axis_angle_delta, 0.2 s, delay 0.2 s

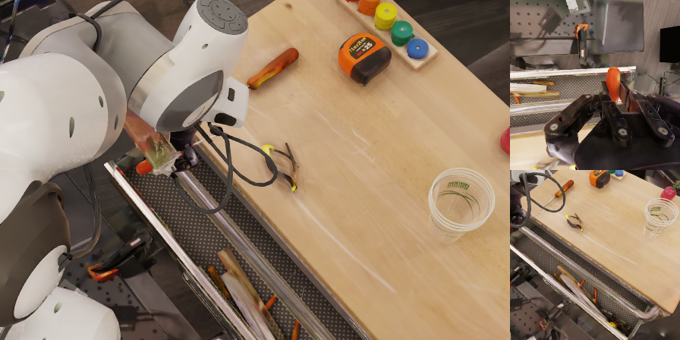R 292 167 87, -34 9 -93, 2 100 9, 22. Camera 73 -373 1231, 26 34 -90, 80 -61 0

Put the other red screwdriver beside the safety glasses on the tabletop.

position: 9.1 -0.3 -1.9; rotation: -0.03 -0.98 0.17 7.0; gripper: 0.0
